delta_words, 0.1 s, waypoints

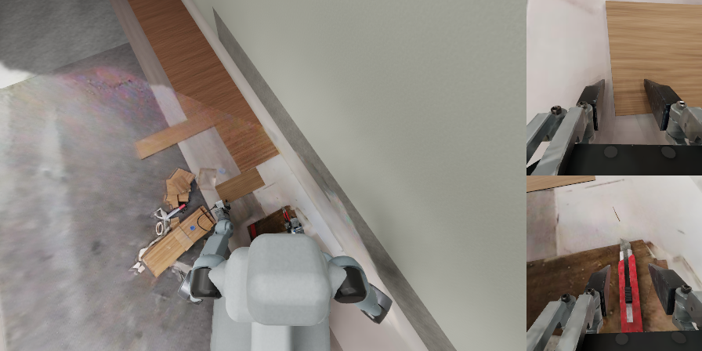R 166 1396 221, -22 70 68, 95 -1 31, 41. L -269 1468 345, -19 70 69, 92 -12 38, 41. Camera 1481, 0 94 34, 100 0 0

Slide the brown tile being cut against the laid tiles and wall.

R right 1 tipaway 0 open 1 L right 15 away 5 tipaway 0 close 1
